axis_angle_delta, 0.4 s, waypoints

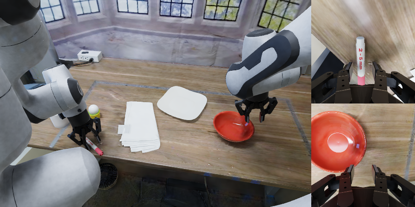R 461 -273 147, -3 -25 -97, -1 -97 25, 36. L 339 339 23, -19 -29 -94, 84 -55 0, 38. Camera -120 -2 703, 73 13 -67, 17 -99 0

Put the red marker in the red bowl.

right position: -5.2 -10.3 3.7; rotation: 0.99 -0.12 0.04 12.2; gripper: 3.6
left position: -0.4 0.1 0.1; rotation: 0.48 -0.41 -0.78 0.4; gripper: 3.8
